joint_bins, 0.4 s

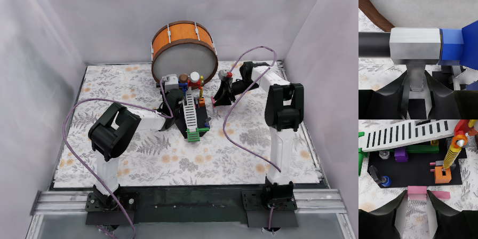R joints 4 134 108 -68 -68 -88, 426 -130 88, -10 92 -38, 99 7 -10, 27. L joints -38 116 62 32 -41 -16, 466 80 89, 95 10 -29, 10 -99 0, 19. Camera -126 23 853, 51 2 -86, 0 -100 -2

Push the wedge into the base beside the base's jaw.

129 130 128 131 122 120 0 128 128 128 128 128 128 0
